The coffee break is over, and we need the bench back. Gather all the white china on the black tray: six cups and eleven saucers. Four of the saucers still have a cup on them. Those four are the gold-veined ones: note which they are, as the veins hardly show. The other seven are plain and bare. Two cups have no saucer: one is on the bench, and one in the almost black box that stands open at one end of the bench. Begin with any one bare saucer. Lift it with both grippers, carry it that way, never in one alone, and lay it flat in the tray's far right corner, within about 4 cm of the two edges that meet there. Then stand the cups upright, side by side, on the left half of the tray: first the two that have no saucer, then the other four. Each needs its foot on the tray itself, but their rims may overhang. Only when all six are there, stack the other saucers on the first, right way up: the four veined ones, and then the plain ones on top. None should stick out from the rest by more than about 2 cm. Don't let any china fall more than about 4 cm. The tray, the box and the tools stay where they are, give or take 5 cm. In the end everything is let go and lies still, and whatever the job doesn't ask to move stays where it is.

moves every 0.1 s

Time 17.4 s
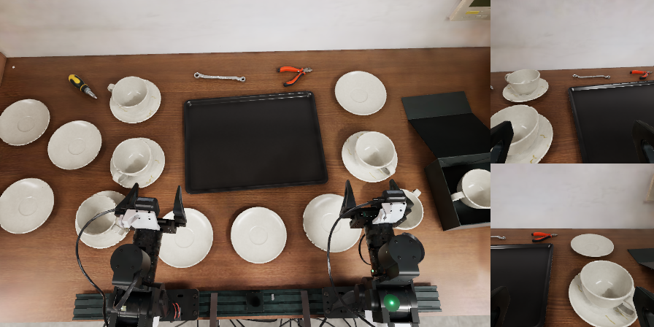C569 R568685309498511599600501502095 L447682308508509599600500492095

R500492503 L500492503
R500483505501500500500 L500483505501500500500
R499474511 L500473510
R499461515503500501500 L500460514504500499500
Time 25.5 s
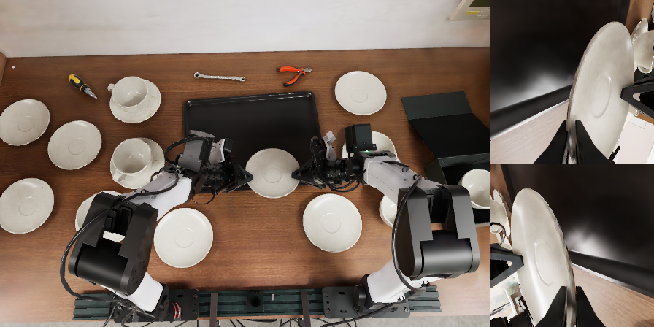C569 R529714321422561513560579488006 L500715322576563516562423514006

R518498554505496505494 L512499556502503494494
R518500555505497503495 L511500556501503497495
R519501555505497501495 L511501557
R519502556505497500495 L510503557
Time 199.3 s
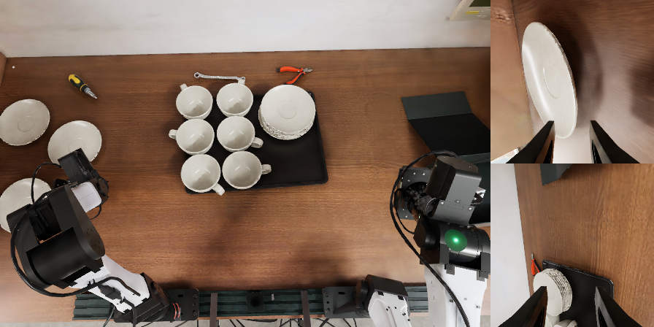C569 R581673308517573566499567426036 L367721308420560499560580502029

R497497498 L497501498
R498498498 L498499499
L498498500
L498498501
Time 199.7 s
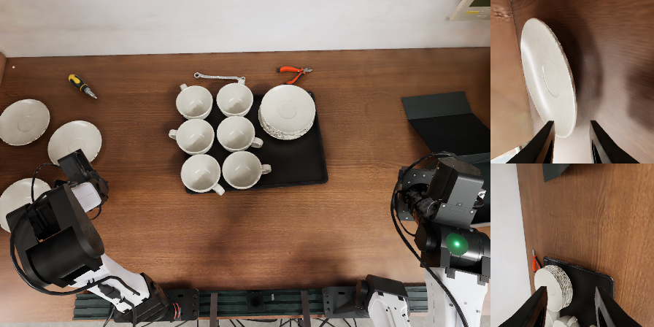C569 R580672307515573567500568426036 L367721308420560498560580501029

L499499501
L499499502
hold
hold
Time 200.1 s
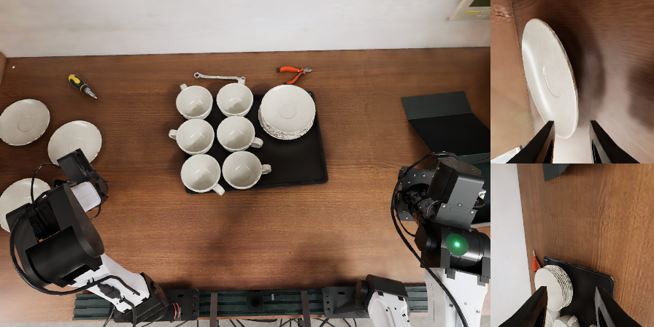C569 R580672307515573567500568427036 L367721308419559498559581502029

hold
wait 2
L497504499
L494508499
L487512497
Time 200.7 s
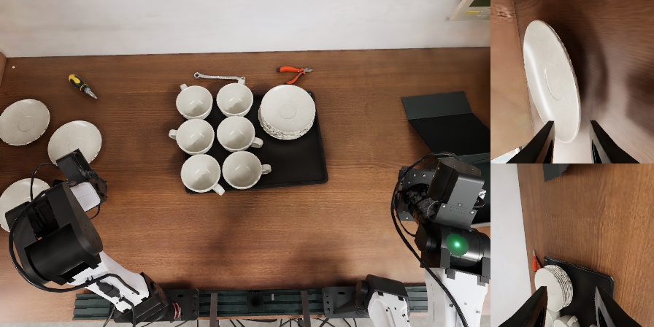C569 R580672307515573567500568427036 L365722308419558498558581503029

L483514496
L483510498498502499500
L487505501498503498500
L494502503499504498500
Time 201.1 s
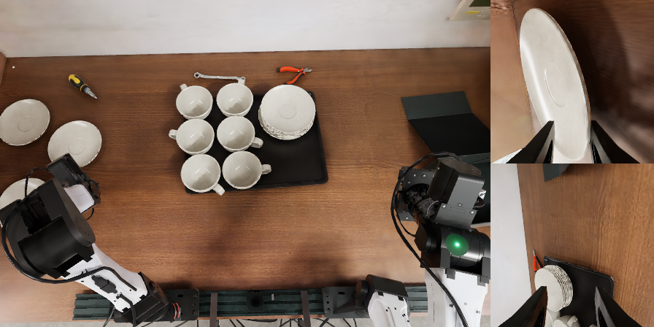C569 R580672307515573567500568427036 L359724307418557496557582503029

L498502504500503498500
L501503503500503498500
L501503503500502498500
L502503503501502498500
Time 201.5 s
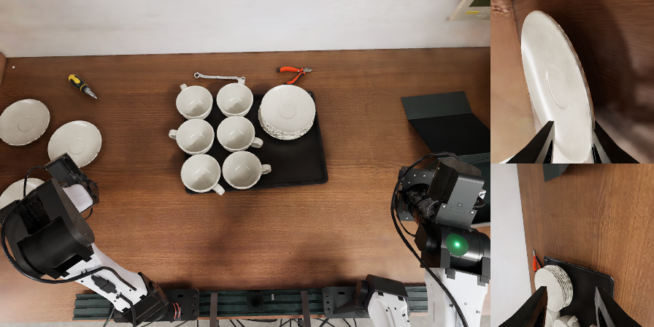C569 R580672307515573567500568427036 L359724307418557497557582501029

L501503503501502498500
L502503502
L501502501
hold
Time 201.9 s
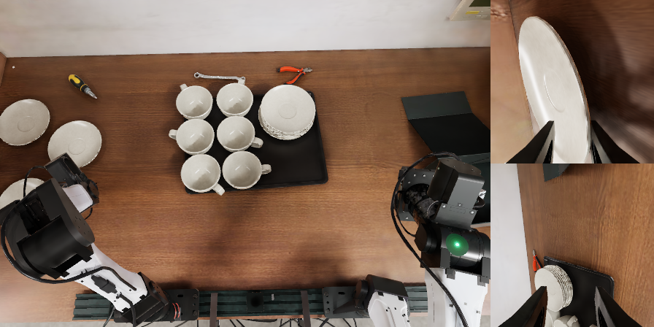C569 R580672307515573567500568427036 L359724308419559498559581501029

hold
hold
hold
L500500499500500500471
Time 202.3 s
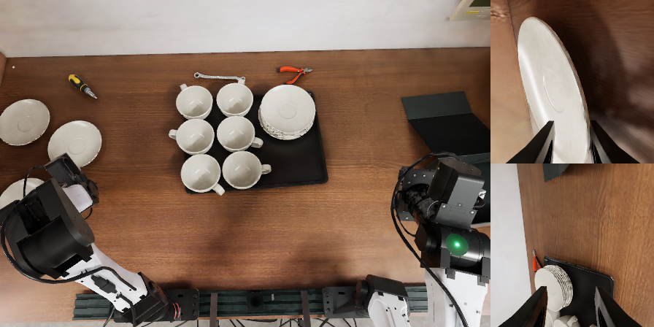C569 R580672307515573567500568427036 L359725308419559499559581501018

L501500499500500500471
L500500499500499500492
L502502498
L502502499
L502502499
L499487503502500500497
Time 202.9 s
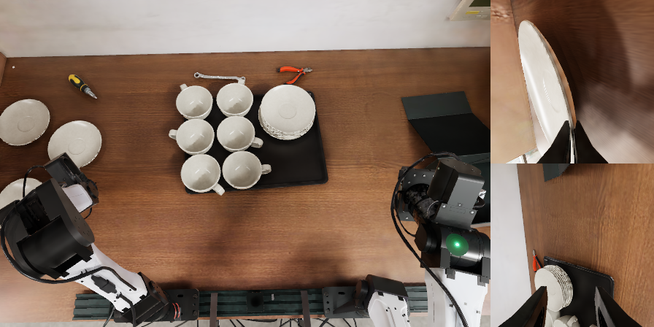C569 R580672307515573567500568427036 L358724308419558498558581501004

L497472506504500502497
L502461510505501503497
L506453513506502504497
L525461511505503504497
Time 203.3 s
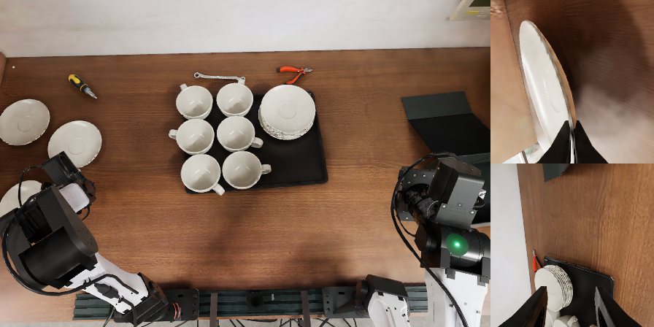C569 R580672307515573567500568427036 L362720306422563497563578497004

L541470507504505504497
L561474509503512504497
L571475506502517504497
L574468510504523505497
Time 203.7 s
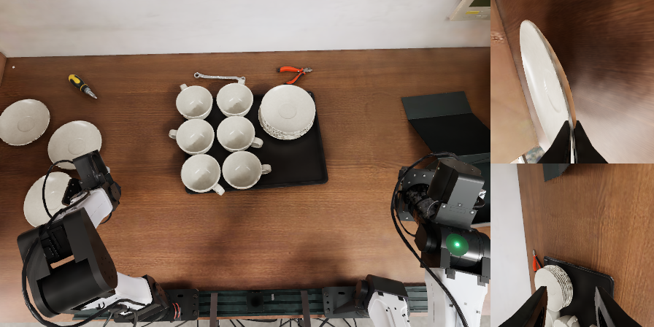C569 R580672307515573567500568427036 L384716309425565511564575485004

L573463513506526505497
L574465514505529504497
L576469515504530503497
L578463525507531502497
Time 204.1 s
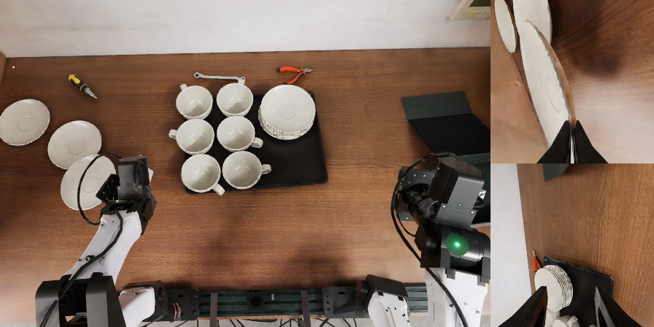C569 R580672307515573567500568427036 L411707313434565538555576465004

L579455533510531501497
L580462535508531500497
L581468537505531500497
L582470537505532500497
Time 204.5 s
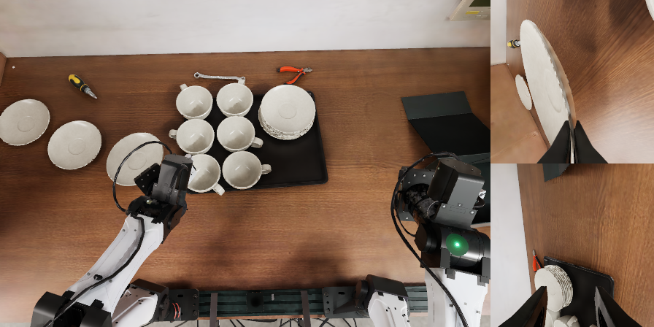C569 R580672307515573567500568427036 L435701321452566558542575450004

L583472537504533500497
L584470539505534500497
L585469542505535500497
L585471542504536501497
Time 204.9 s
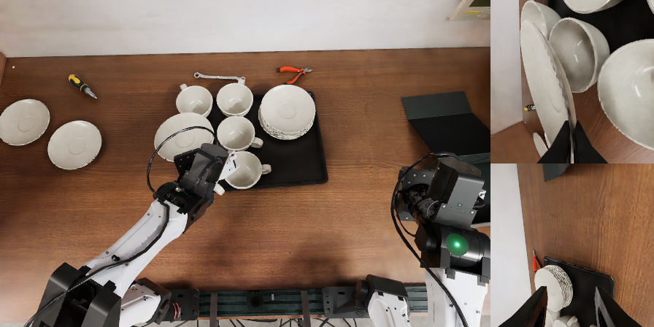C569 R580672307515573567500568427036 L465696333480567571521574436004

L585474542503537501497
L586475541503538501497
L587474541503539501497
L587473540503538501497
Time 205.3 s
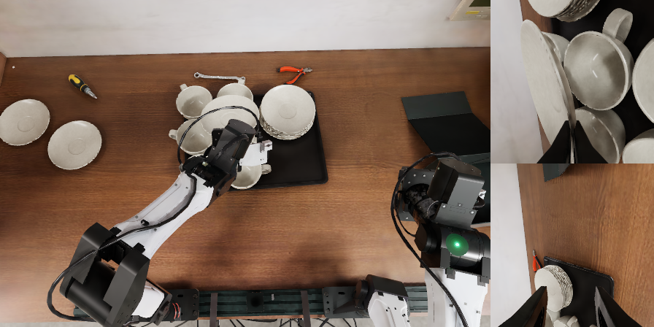C569 R580672307515573567500568427036 L487695344502569572500572431004

L588472539504536500497
L581473533504529499497
L574475528505523499497
L559481521505516499497
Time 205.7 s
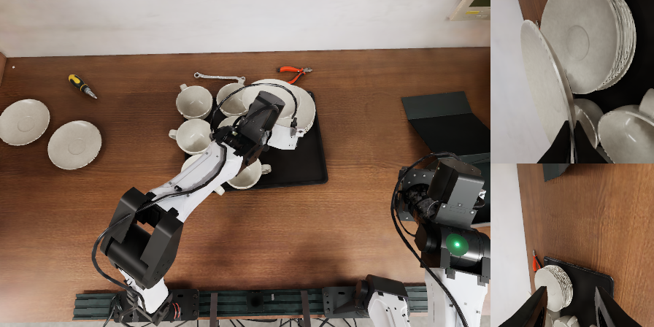C569 R580672307515573567500568427036 L513692356523571567479571432004

L547485516506511498497
L527491510505506498497
L515494509505503498497
L511489507506502498497
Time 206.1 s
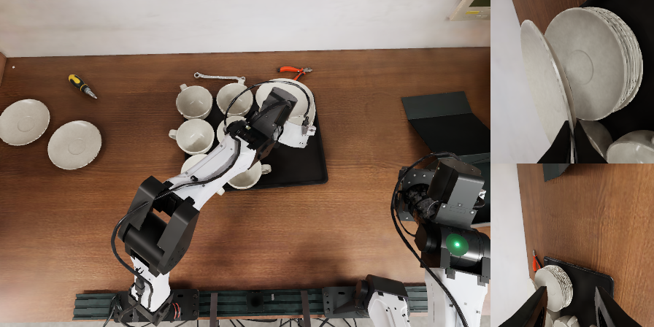C569 R580672307515573567500568427036 L519695358526572565475570433004

L510484506507502498497
L510483505506503498497
L509484504506502498497
L509484504506502498497
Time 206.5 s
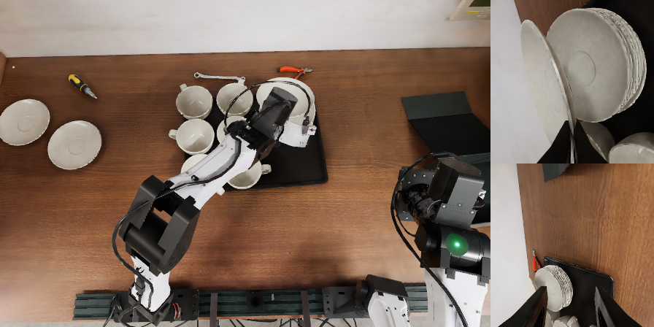C569 R580672307515573567500568426036 L519695359527570566476571434004

L509484504506502498497
L507487502504502499497
L506489501503502499497
L505489501503501499497
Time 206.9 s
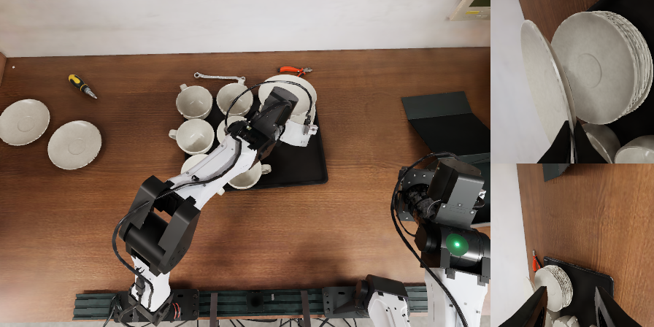C569 R580672307515573567500568426036 L520694360528569567475572436004

L504490502
L502491502
L501492502
L500493501
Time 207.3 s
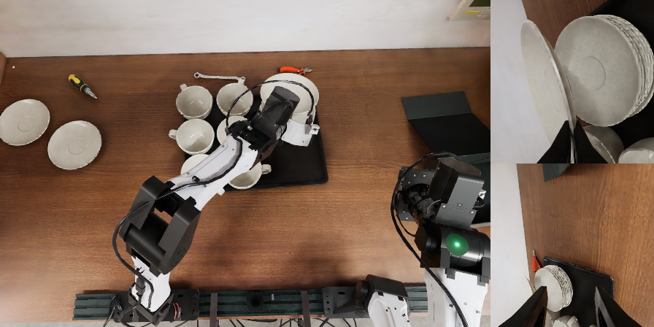C569 R580672307515573567500568426036 L521693360529568567475573437004

L500494501
L500495500
L500495500
L500496500
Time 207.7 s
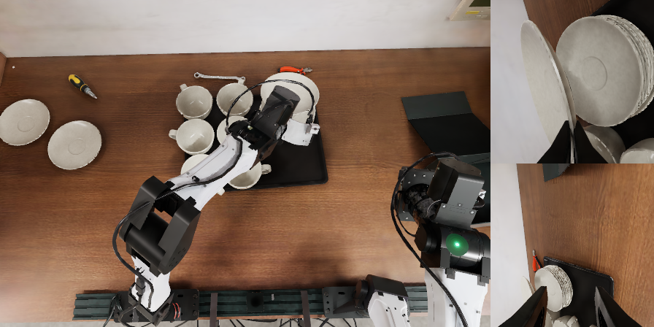C569 R580672307515573567500568426036 L521692360529568568475573437004

L500497500
L500497500
L500497500
L500497500
L500497500
L500497500
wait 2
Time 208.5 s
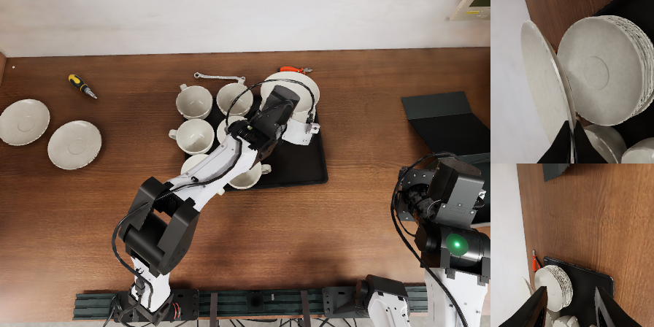C569 R580672307515573567500568426036 L521692360529567568475574437004

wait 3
L500507500499500501497
L501512500498500501497
L502524500496500502497
L503535500494501503497
L503539501493501504497
L502544501493501504497
L501540499493501504497
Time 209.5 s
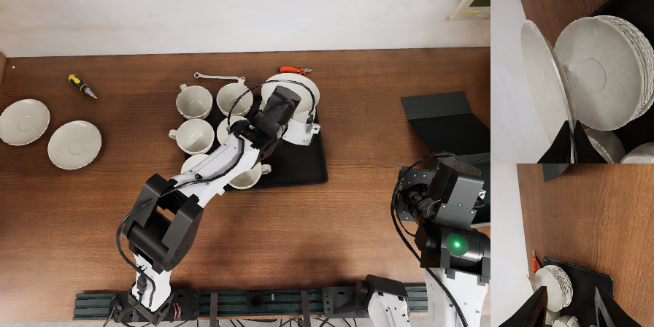C569 R580672307515573567500568426036 L522694361528568567475573437004

L500534498494501503497
L500530498495501503497
L500530498495500503497
L499530498494500503497
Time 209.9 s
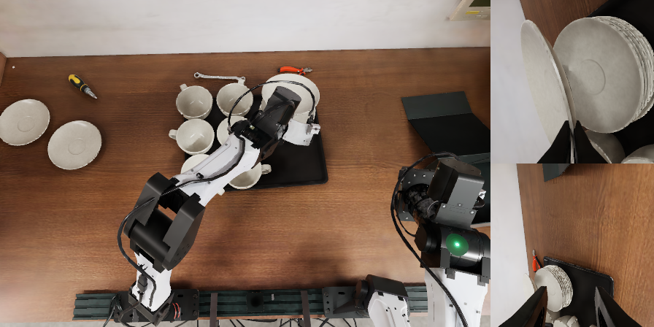C569 R580672307515573567500568426036 L522695361528569567475573436004

L499531497494500503497
L499526497495500503497
L499516498497500502497
L499507498
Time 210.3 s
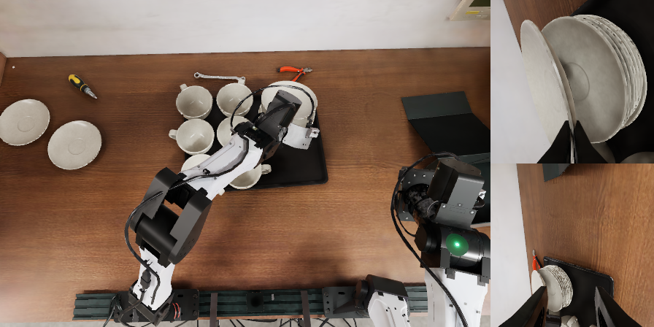C569 R580672307515573567500568426036 L522702361527572564473570434004

L499504498
L499503498
L499503498
L499503498
L499503498
L499503498
L499503498
L499503498
L499503498
L499502499
hold
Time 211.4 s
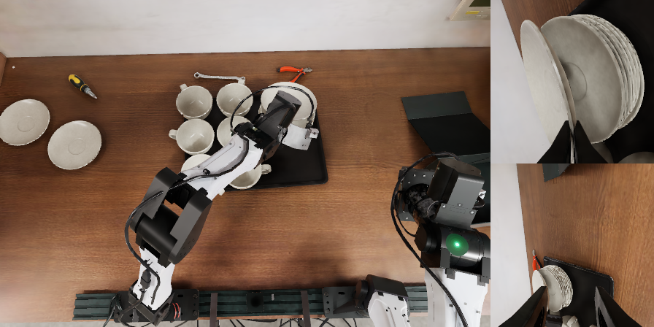C569 R580672307515573567500568426036 L522702360527572564473569433004

hold
hold
L500501500500500500540
L500500500500500500540
L500501500500500500533
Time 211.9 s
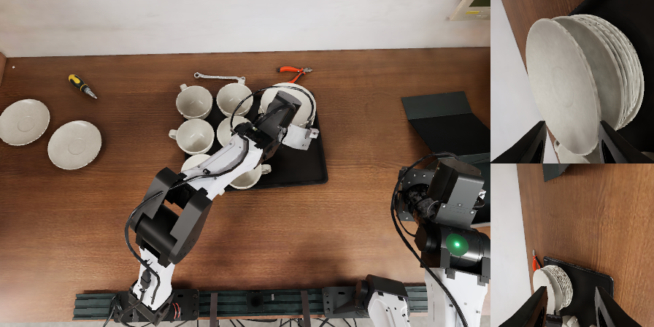C569 R580672307515573567500568426036 L522702360527572564473569433045

L500501500500500500511
L500501500500500500505
hold
hold
